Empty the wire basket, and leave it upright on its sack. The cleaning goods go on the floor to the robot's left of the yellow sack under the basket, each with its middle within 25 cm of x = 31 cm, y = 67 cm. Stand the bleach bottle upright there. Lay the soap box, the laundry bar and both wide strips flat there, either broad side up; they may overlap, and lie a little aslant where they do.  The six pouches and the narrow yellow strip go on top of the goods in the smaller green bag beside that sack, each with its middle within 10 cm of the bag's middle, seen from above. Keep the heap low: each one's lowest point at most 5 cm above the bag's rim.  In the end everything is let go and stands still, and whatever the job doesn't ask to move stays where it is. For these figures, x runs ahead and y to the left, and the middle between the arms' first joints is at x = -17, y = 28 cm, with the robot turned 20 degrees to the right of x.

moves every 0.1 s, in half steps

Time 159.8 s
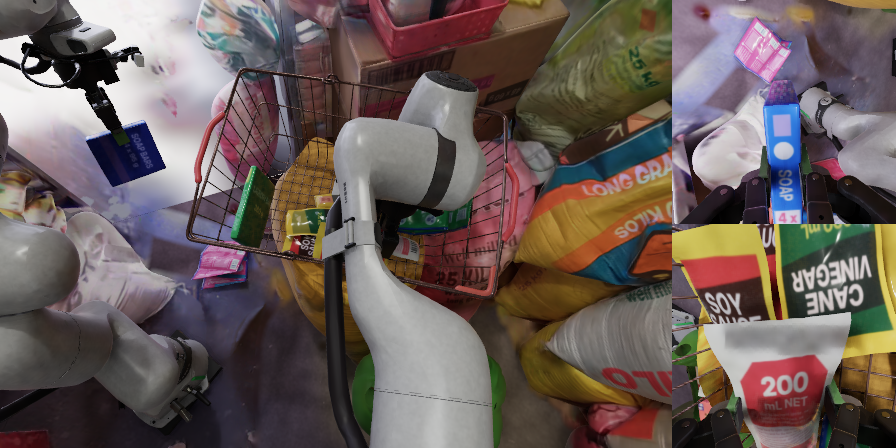C565 R520670318481595474511528595067e522622221 L388662374516591461554459427025e391612286

R508404483506504498490 L509556549488510496490
R511388478507506500490 L507562553488512493490
R513398477507508500490 L510548546489510495490
R518396476510510500490 L509552545488510496490
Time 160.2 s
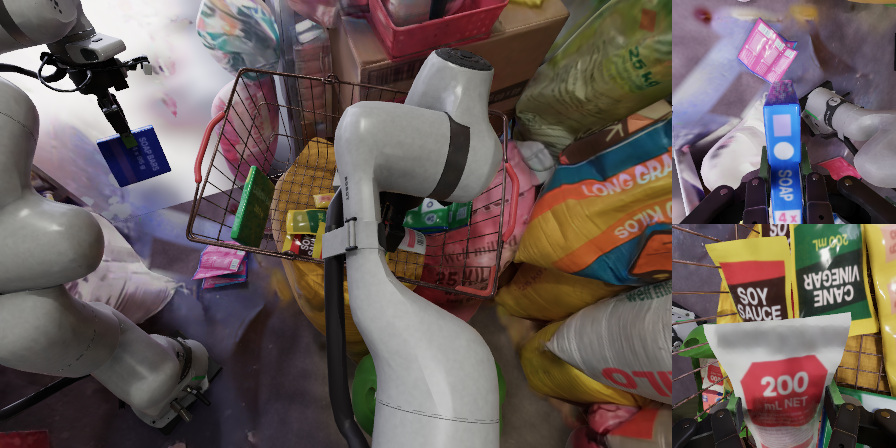C565 R522660318482596478511524596067e522622221 L386673380517589458550455426025e395614294

R518392476513512501490 L508556543487512495490
R520384472516514502490 L507564546486514493490
R513396469514514503490 L508550540488512493490
R512392465515514504490 L506556537486512493490
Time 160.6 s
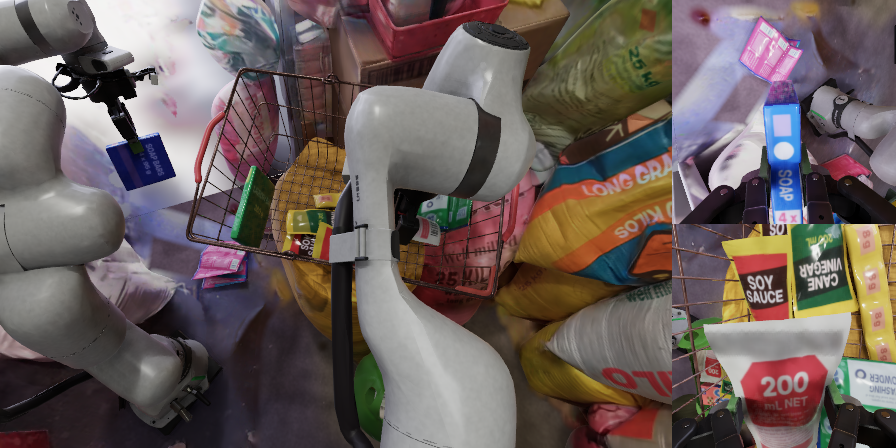C565 R526648318483598486513516598067e523621220 L384684383519586453545450426025e398617302

R512390460517514503490 L505560533484512491490
R513384459519516504490 L506568530482514491490
R509400460516516506490 L509556528484512494490
R509400453516514506490 L509560520483512492490
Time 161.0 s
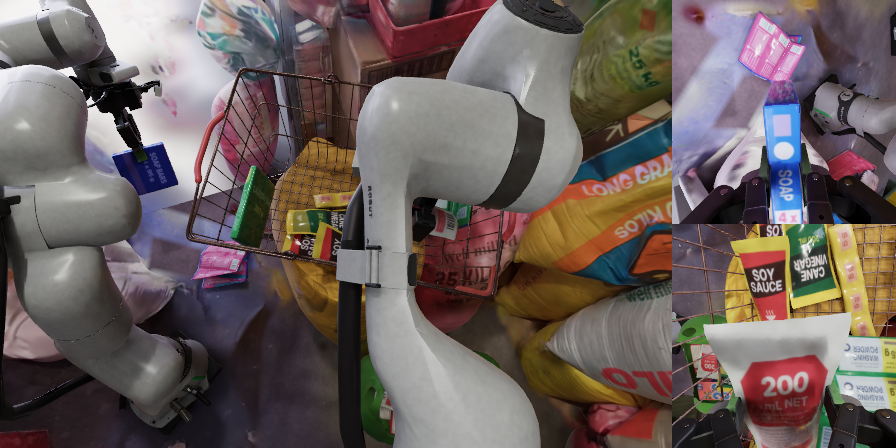C565 R529636317484599496516506598067e524620216 L381695385520583448539444427025e400621310

R509398446518514505490 L509564513482514491490
R508396441518512505490 L507568507480514489490
R505408443516512506490 L509558506482512491490
R504422435512510504490 L511554502482510491490
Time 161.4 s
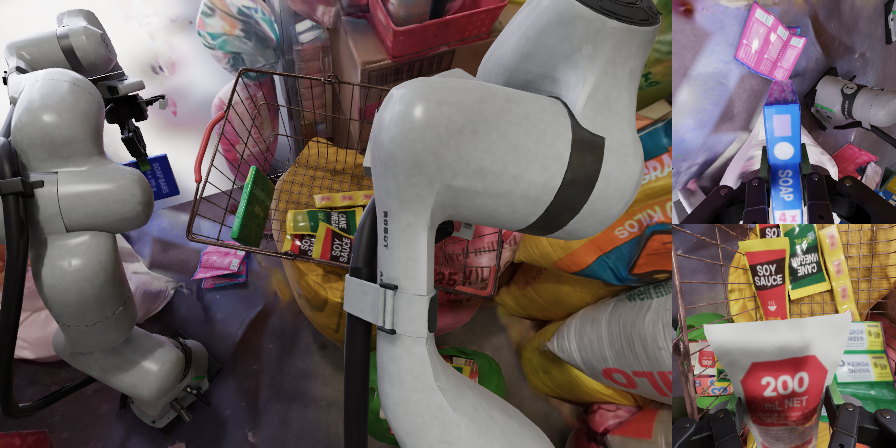C565 R532625313485599505518497598067e525617211 L379706384521578441533438429025e401625317

R503438433509508503490 L516544499483510490490
R500452432507508503490 L517536496484508491490
R501462434504508502490 L519530496487508492490
R500470437502506503490 L521524495487506492490
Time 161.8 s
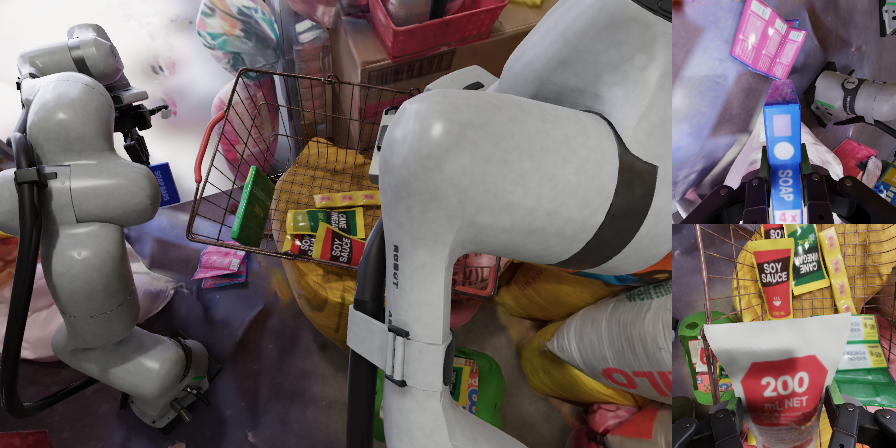C565 R533619308485598510519493598067e525616207 L377712383521575437529434431025e402628321

R499474442502506503490 L524520496487506492490
R499478445501506502490 L524516496488506493490
R500478447501506502490 L522514497488506493490
R500478450 L522514497488504493490
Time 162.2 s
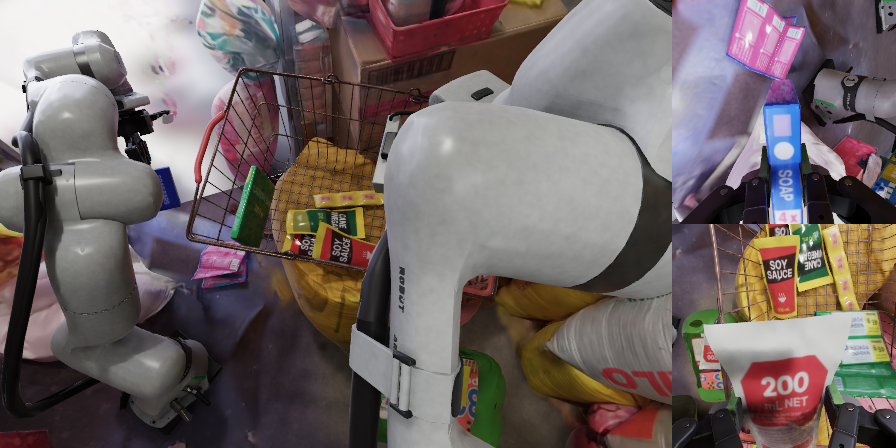C565 R533617305486598510520493598067e525615203 L377715382521573435527432432025e402630323

R497478449 L522514497488504493490
R496480452 L522510497491504494490
R497482456 L524506500491504494490
R496486459 L526500502492504496490
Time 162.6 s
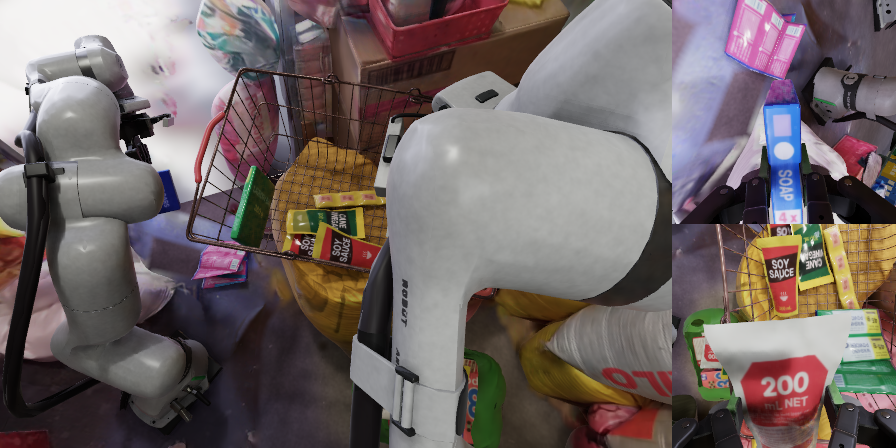C565 R534616303486598511520492598067e525614202 L376717381522572434526430433025e402631324

R495488460 L527498504492504496490
R496488462 L527496504492502496490
R496488462 L527496504493502497490
R495488465 L523496501493502497490
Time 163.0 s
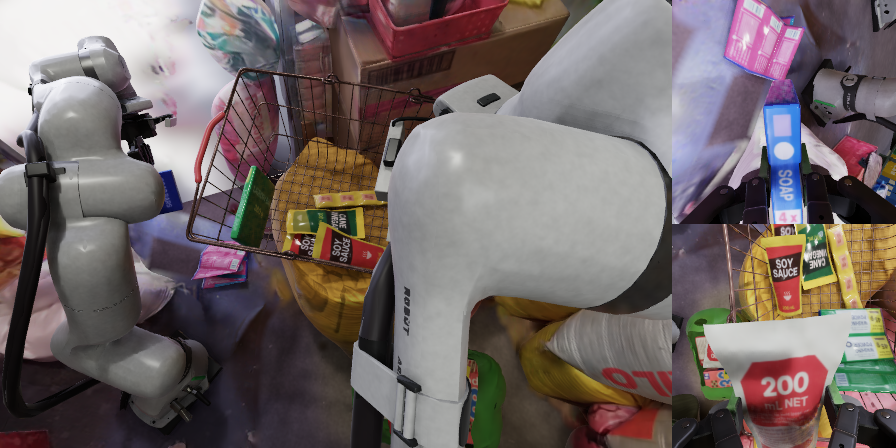C565 R533615301485598511520492598067e525614201 L378718381522571433524430433025e402631324

R496490473 L516494502494502499490
R497494485 L507492503
R498500497 L501492504
R497504507 L498494504
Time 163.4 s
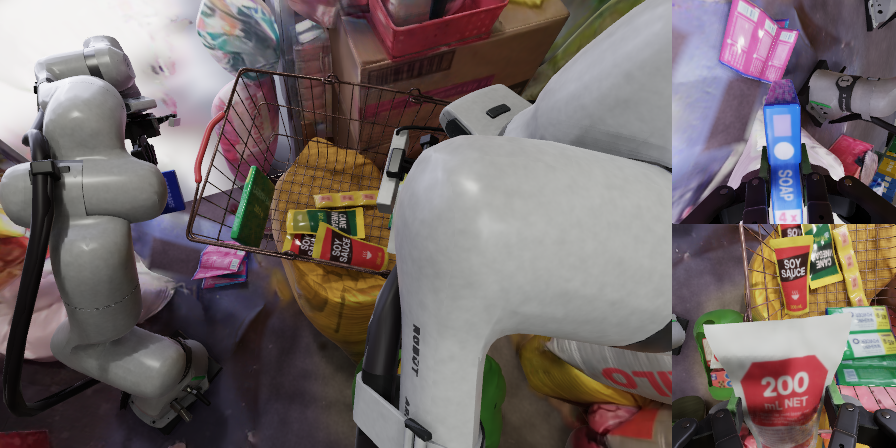C565 R533614297484598511522493597067e524613197 L380717381522569431523428435025e402632325

R500506510 L498496501
R501502512
R502500511
R504496509
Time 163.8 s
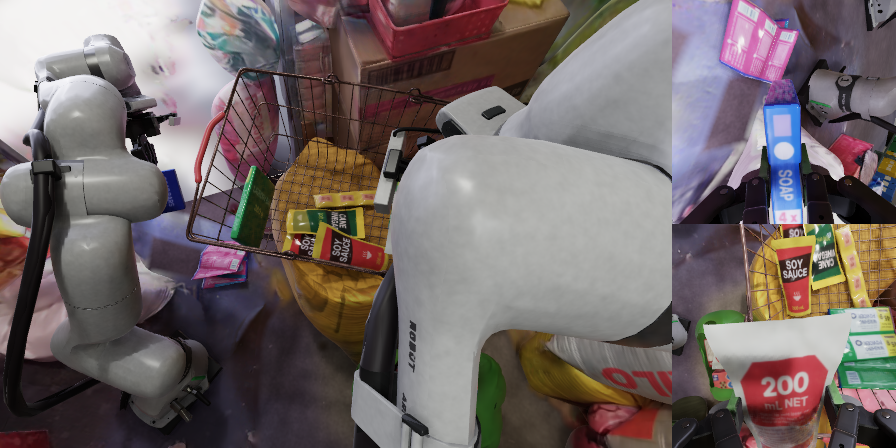C565 R533615297484598510522493597067e524613197 L380717382522569431523428435025e402632325

R504496509
R502496511
R501496509
R501496509
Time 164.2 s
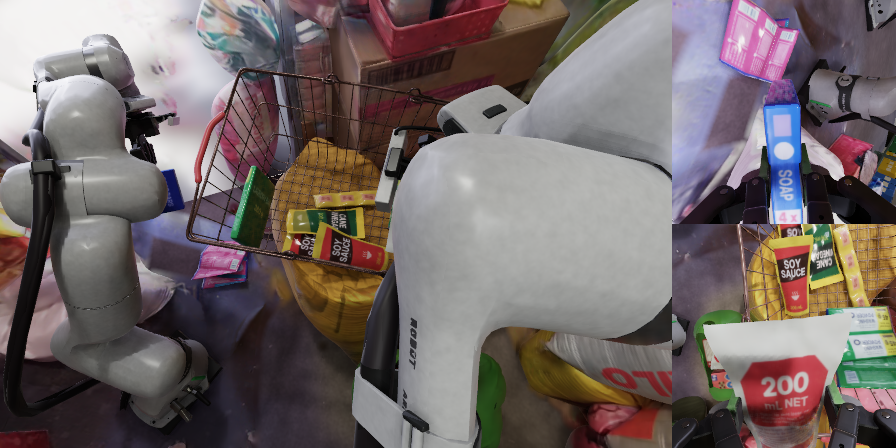C565 R533615298484598511522493597067e524613197 L379717382522570431524428435025e402632325

R501496504
R501496504
hold
hold
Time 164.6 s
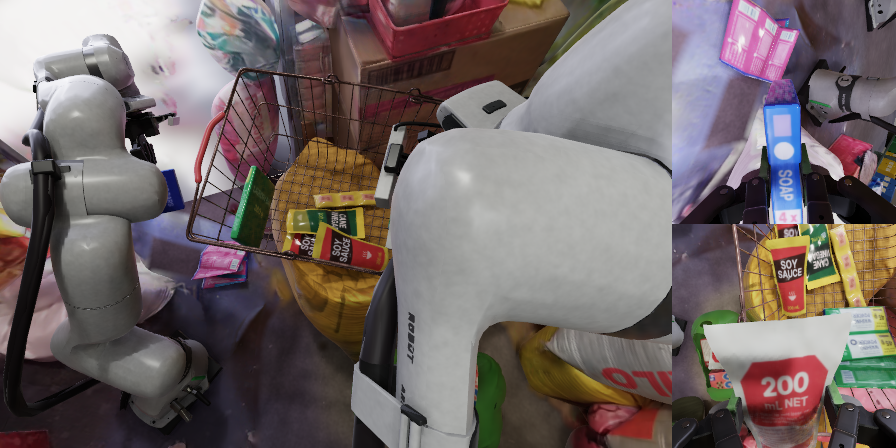C565 R533614299485598511522492597067e524613198 L379717382522570431524428435025e402632325

hold
R499502496
R499502496
R499502496
R499502496
R499502496
R518502473 L497526485493502497490
R535502452497500502490 L490552471487506492490
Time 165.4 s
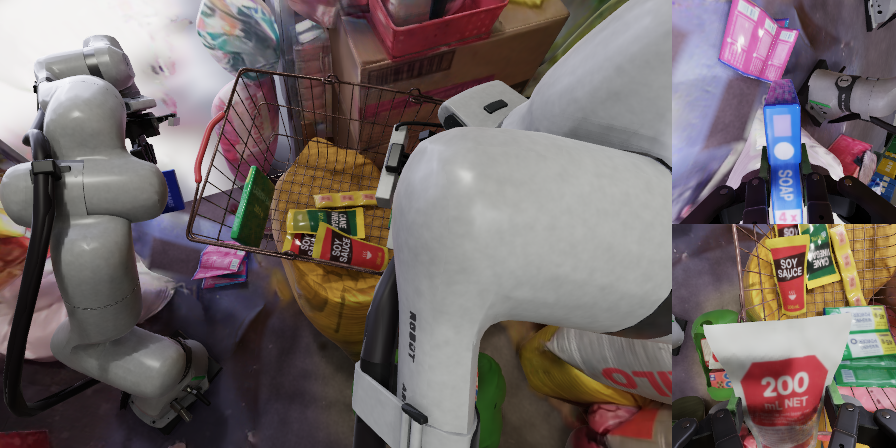C565 R534614298485598511523493597067e525613198 L379718381522569431524427435025e402632326

R550500432497502502490 L483576461483508490490
R546500432 L482572466485510488490
R542510423 L479578466485510488490
R537522416498496501490 L476582465487512487490
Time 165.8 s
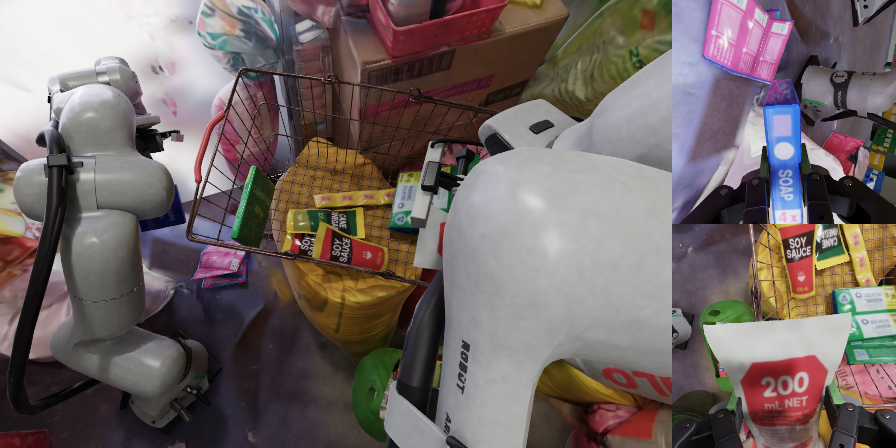C565 R541613291485598510525494597067e525613193 L378727375523561424520421442025e403636329

R536532408496496501490 L475586459485512486490
R528532420497496502490 L476572465489512488490
R535530423 L475574464489512488490
R542528423498496501490 L474578462490514490490
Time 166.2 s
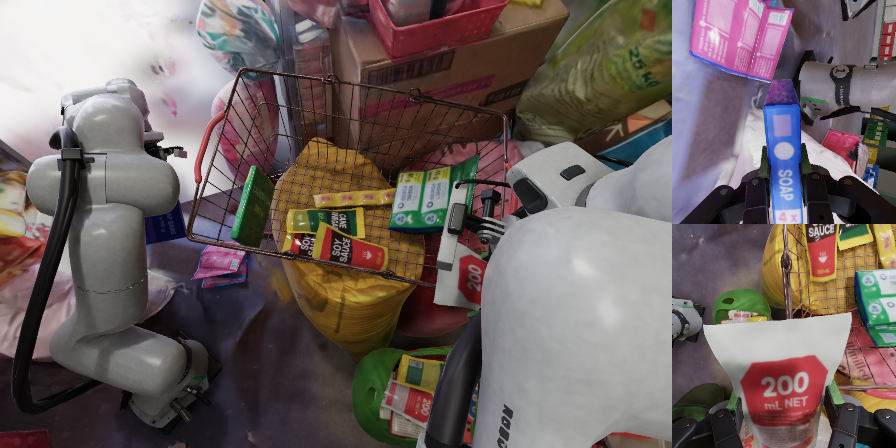C565 R547616281485599507525497597067e525612185 L377738369524554419514416448025e403641334

R552528421 L472584459488514489490
R543524435 L472572463489514491490
R545532435498496501490 L471578464489514491490
R549538433497498502490 L470584467492514491490
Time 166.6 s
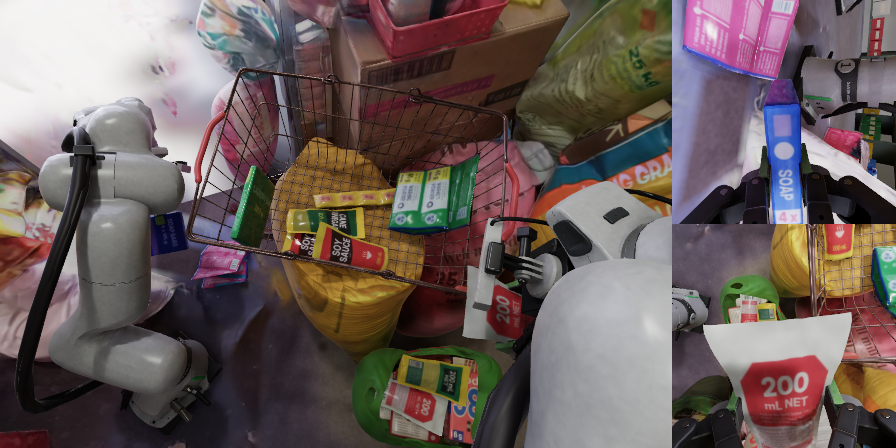C565 R554618272485599506526498597067e525612178 L375749364524548416510412453025e402647338

R556546430 L470590467492516491490
R544566434497500502490 L473584470493514493490
R529582439 L475576478495512493490
R512596446 L467582476497512495490
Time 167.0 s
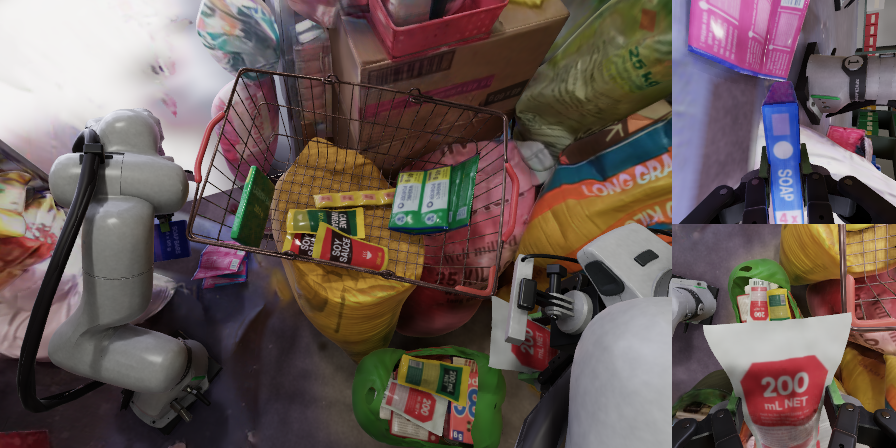C565 R562626264484599502528502596067e525612172 L377756363523545414507411455026e402651340

R500578461 L463576477497510495490
R490584463504498499490 L461578478499510496490
R485588467 L459580479499510496490
R482600466503498498490 L458584480501510497490
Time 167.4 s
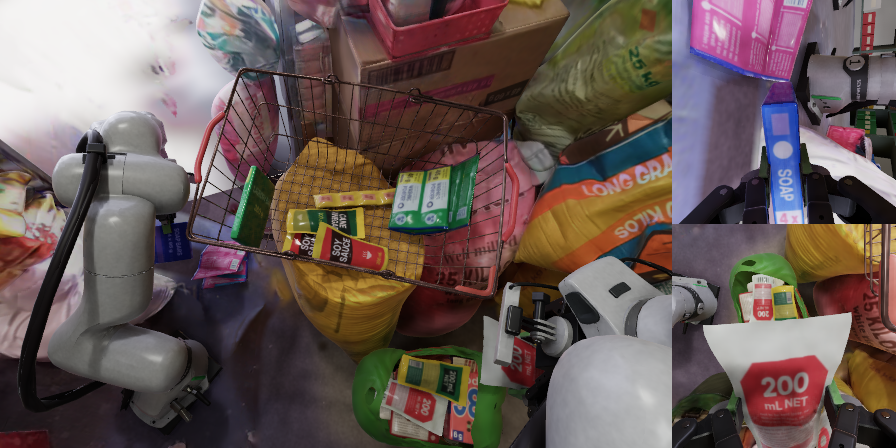C565 R562637261483599502528503596067e524613163 L377758362523544413506410457026e402653341

R483582471 L458582480501510497490
R480584470502500496490 L456578482502508496490
R478586471 L454576483503508498490
R478596471504502495490 L453572484503508498490
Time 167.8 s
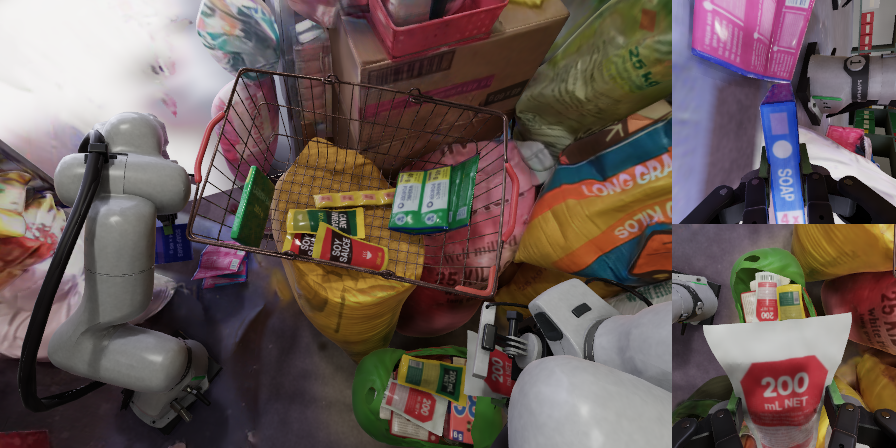C565 R560648258484599500527504596067e522615156 L378759362523543413506410457026e402654342

R480578475505502497490 L453572484503508498490
R478580474505504497490 L454572483503508498529
R476584472505504497490 L455572484503508498529
R474594472504504495490 L455572484503508498529
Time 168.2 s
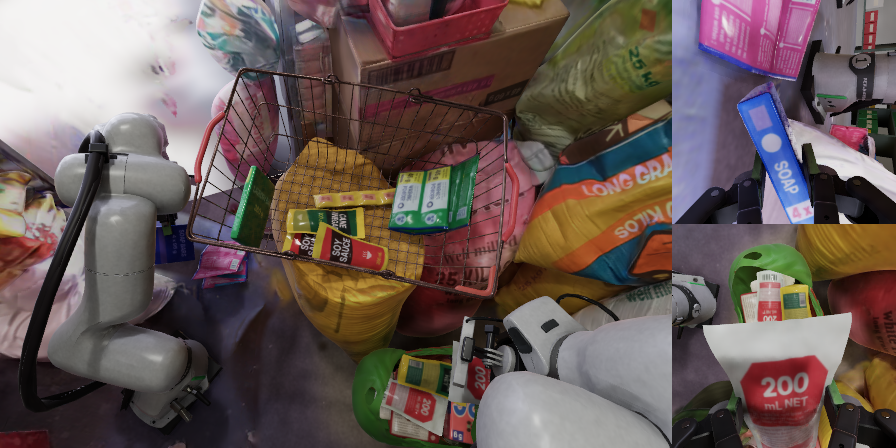C565 R558660256484599499528505596067e520617151 L376762362522545413506411456042e402655342

R479574476504504495490 L460558481499508496519
R476578475504504495490 L478530486499508496507
R476580475505504494490 L495502496499506496500
R473592475505502494490 L506482508
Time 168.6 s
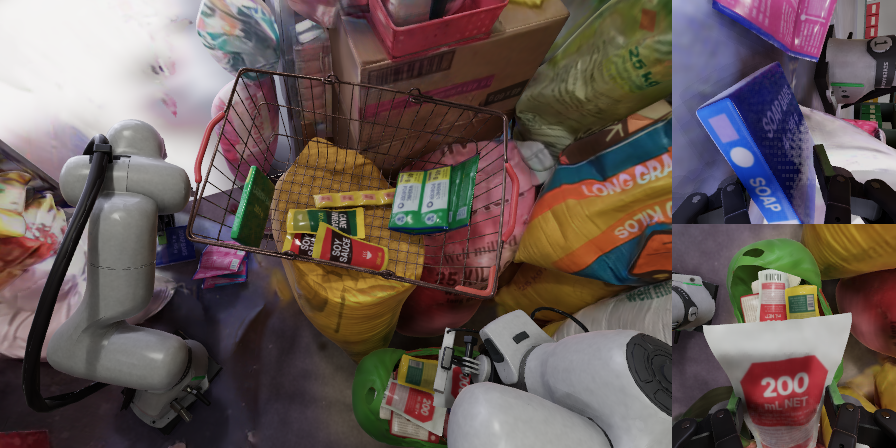C565 R555671254485599498528506596067e518619146 L371771358521543412503410457055e399660345

R478574479507502495490 L508476512
R477576477505502497490 L507476510
R477578477505504497490 L505478507
R476588475505504494490 L504482502
